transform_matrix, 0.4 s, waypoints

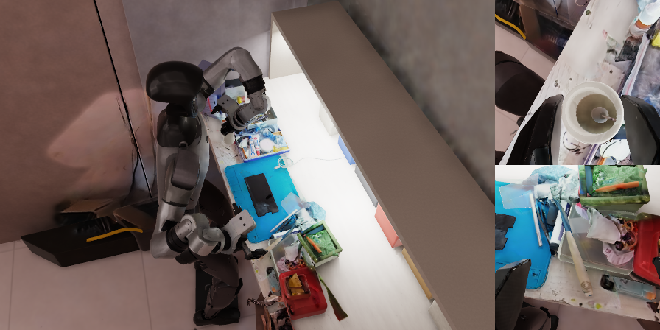R 172 -273 153, 74 32 -59, 39 -92 0, 81. L 118 181 86, -35 43 -83, 77 63 0, 37. Camera 101 -850 1196, 5 62 -78, 100 -8 0
right matrix: 0.543 0.390 0.744 0.172 0.227 -0.921 0.317 -0.273 0.809 -0.004 -0.588 0.153; gripper: 0.081
left matrix: -0.526 0.773 -0.353 0.118 0.641 0.634 0.433 0.181 0.559 0.001 -0.829 0.086; gripper: 0.037

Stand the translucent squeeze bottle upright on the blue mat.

right matrix: 0.543 0.389 0.744 0.172 0.227 -0.921 0.317 -0.273 0.809 -0.003 -0.588 0.153
left matrix: -0.800 0.384 -0.461 0.144 0.331 0.923 0.194 0.145 0.500 0.002 -0.866 0.091; gripper: 0.026
